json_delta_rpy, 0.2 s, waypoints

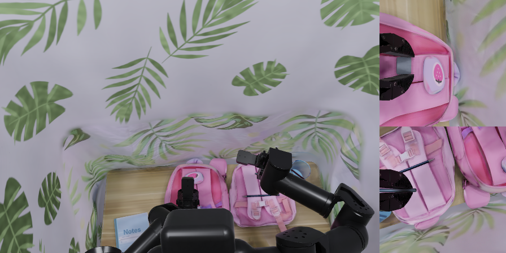R 400 -309 150, 14 -2 -99, 92 -36 14, 5. L 376 5 68, 61 -6 -79, -9 -100 0, 35. Camera -46 22 1474, 47 -3 -88, -8 -100 -1

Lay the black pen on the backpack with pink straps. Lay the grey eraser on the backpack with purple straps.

{"right": {"position": {"x": -8.9, "y": 25.9, "z": -14.5}, "rotation": {"roll": -2.9, "pitch": 4.2, "yaw": 8.4}, "grip": 0.00}, "left": {"position": {"x": 1.3, "y": -0.3, "z": 0.5}, "rotation": {"roll": 0.0, "pitch": -0.2, "yaw": -0.1}, "grip": 0.23}}
